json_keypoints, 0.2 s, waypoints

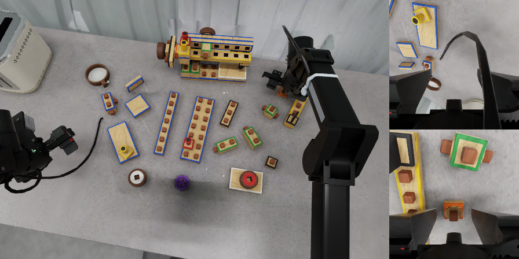R 582 -265 31, 24 -9 -97, 37 93 0, 52. L 281 332 179, 40 -1 -91, -55 80 -25, 70. Camera 134 1 757, 37 3 -93, 8 -100 0
{"right": {"points": [553.5, -253.7, 146.8, 569.1, -298.0, 30.7, 595.5, -231.4, 30.9]}, "left": {"points": [232.8, 334.1, 288.9, 256.7, 368.1, 167.7, 305.8, 296.7, 190.5]}}

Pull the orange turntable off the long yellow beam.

{"right": {"points": [556.1, -254.7, 132.6, 571.3, -297.6, 16.4, 596.7, -233.7, 16.5]}, "left": {"points": [232.8, 334.2, 288.9, 256.5, 368.2, 167.7, 305.8, 296.7, 190.4]}}
